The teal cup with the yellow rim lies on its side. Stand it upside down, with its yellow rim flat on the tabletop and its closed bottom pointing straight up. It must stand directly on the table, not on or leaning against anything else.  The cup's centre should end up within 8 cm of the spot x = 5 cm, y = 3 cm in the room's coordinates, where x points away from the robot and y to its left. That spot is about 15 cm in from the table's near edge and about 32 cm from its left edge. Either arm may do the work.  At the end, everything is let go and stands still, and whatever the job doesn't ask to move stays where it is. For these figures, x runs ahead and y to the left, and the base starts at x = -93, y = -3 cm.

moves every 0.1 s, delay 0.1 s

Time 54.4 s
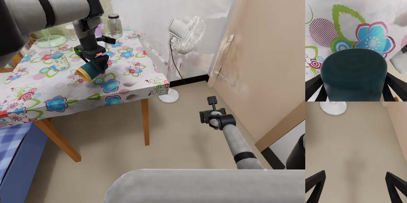C546 R588662379512568572598480503089e578605264 L443582374499600502579502439069e445513291

hold
L494497502506500495500
L488494505512499490500
L475493504514496490500
L469496502514495491500
L475498502514497490500
L478498502514497489500
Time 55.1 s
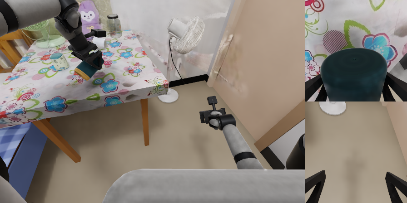C546 R588662379512568572598480503089e578605264 L439579378518595526580501440069e433515283

L475498502514496490500
L475498502514496491500
L477499502514497490500
L477499502515497490500
L476500501514496491500
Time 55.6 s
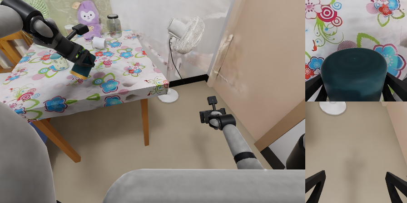C546 R588662379512568572598480503089e578605264 L431577381535579550582501442069e423518272

L476500500514496491500
L478499501515497491500
L478500501515497491500
L478501501514497490500
L478501501514497490500
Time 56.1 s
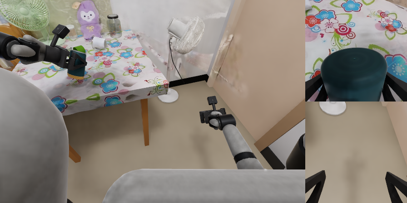C546 R588662379512568572598480503089e578605264 L423576383545555570584501445069e418522266

L477501500514497491500
L477503499514497491500
L478504500515497491500
L478507500515497491500
L481511499513498492500
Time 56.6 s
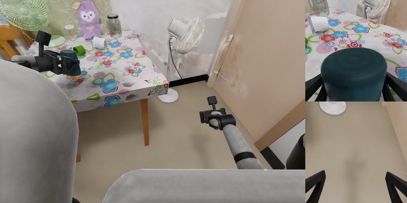C546 R588662379512568572598480503089e578605264 L413576384548525584586502450069e416530265

L487512500510499493500
L493511501508499494500
L496506501505499496500
L498506500e499511500
L499505500
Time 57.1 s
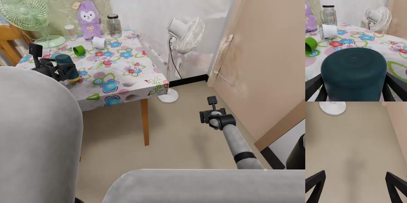C546 R588662379512568572598480503089e578605264 L408579385548510587588500452069e416538267

L501509498
L500512497
L500511498
L501509499
L501506499
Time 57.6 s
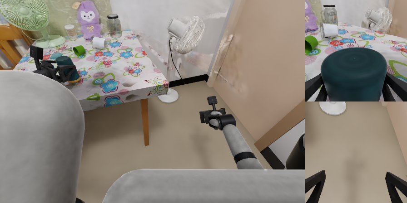C546 R588662379512568572598480503089e578605264 L408583385548510587588500452069e415541268

L500502499
L500502499
L500502499
L500502499
L500502499
L500502499
L500502499
L500502499
hold
L500502499
hold
L500501499500500500522
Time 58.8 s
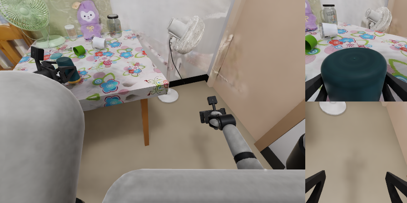C546 R588662379512568572598480503089e578605264 L409583385548510587587500452069e416541268

L500501499500500500522
L500500500500500500514
hold
hold
hold
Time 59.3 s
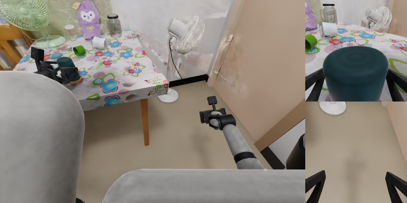C546 R588662379512568572598480503089e578605264 L409583385548510587587500452089e415539266

hold
L491488485
L483476469
L474466462
L472463465
L485476480
L495487494
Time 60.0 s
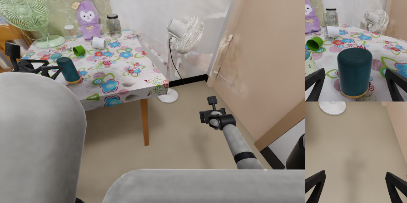C546 R588662379512568572598480503089e578605264 L400572370548511587588500452089e413529258

L501496500
L502499500
hold
hold
hold
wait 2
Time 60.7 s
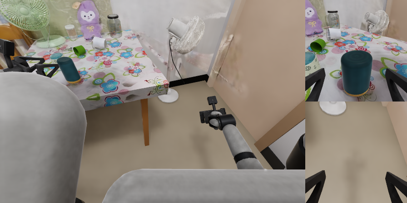C546 R588662379512568572598480503089e578605264 L400571371548511587587500452089e413527257

hold
hold
hold
hold
hold
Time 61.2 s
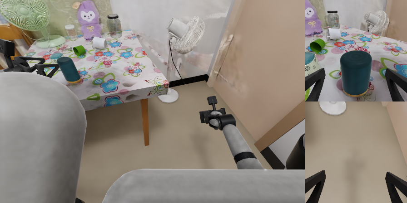C546 R588662379512568572598480503089e578605264 L401571371548511587587500451089e413527257

hold
hold
hold
hold
hold
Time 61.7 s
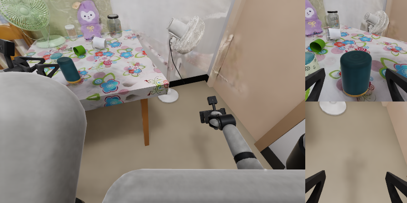C546 R588662379512568572598480503089e578605264 L401571371548511587587500451089e413527257

hold
hold
hold
hold
hold
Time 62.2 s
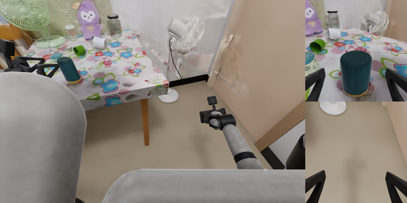C546 R588662379512568572598480503089e578605264 L401571371548511587587500451089e413527257

done
